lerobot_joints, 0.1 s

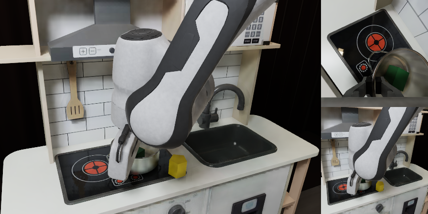R joints 16 -3 9 -157 -17 164 30, 388 184 47, 20 0 -98, 81 -56 17, 5. Camera -114 359 399, 83 -40 -39, -42 -91 5
{"j1.pos": 15.5, "j2.pos": -3.4, "j3.pos": 8.9, "j4.pos": -157.0, "j5.pos": -17.2, "j6.pos": 163.6, "j7.pos": 29.6, "grip.pos": 7}

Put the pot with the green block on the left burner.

{"j1.pos": 16.5, "j2.pos": -5.5, "j3.pos": 9.5, "j4.pos": -156.2, "j5.pos": -14.2, "j6.pos": 160.3, "j7.pos": 27.5, "grip.pos": 0}
